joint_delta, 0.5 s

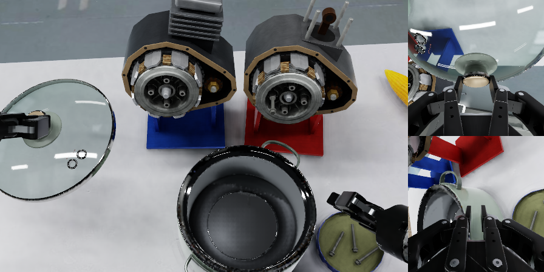R joints 88 -49 -42 113 -12 -21 8, 374 -154 138, 57 47 -67, -23 -69 -68, 17. L joints -77 66 -3 -81 -111 41 3, 461 353 242, 55 -26 -79, 18 97 -19, 45. Camera 96 67 902, 46 1 -89, 3 -100 0

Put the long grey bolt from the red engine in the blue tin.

R435484548482556514598499 L438603551371434487526455
